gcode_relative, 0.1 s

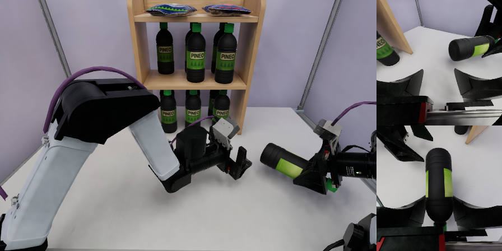R 235 -309 67, 59 66 -47, 74 -67 -1, 65. L 315 -152 65, 51 -86 -4, -86 -51 0, 87. Camera -137 7 459, 84 0 -54, 0 -100 1

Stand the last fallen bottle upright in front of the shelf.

T1 G91 G1 X4.4 Y-0.3 Z2.0 A0.2 B2.7 C-3.1 S23.7
T2 G91 G1 X0.0 Y0.0 Z0.0 A0.0 B0.0 C0.0 S87.4
